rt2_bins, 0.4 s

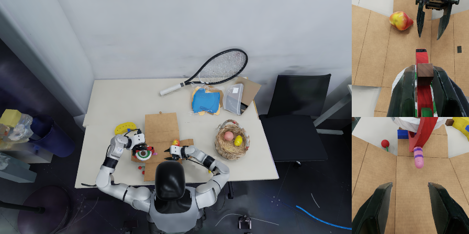R 265 37 77, 6 91 -40, 100 -4 6, 36. L 282 137 182, 8 -69 -72, -99 -12 0, 14. Camera -118 -13 1174, 50 -2 -86, -5 -100 -1

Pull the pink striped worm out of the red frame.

0 131 140 129 121 135 145 145 127 128 128 128 128 127 255
